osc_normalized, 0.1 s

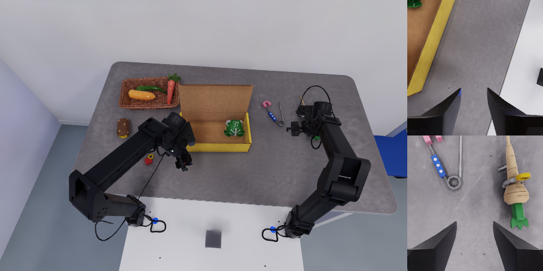R 403 -362 97, 47 -3 -88, 6 -100 7, 50. L 198 111 155, 1 -44 -90, -92 -35 17, 35. Camera -160 45 957, 50 2 -86, 7 -100 2

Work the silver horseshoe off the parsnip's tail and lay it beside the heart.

[0.000, -0.048, -0.008, 0.005, -0.006, 0.003, -0.12, 0.004, -0.013, 0.001, -0.008, -0.015, -0.027, 0.17]
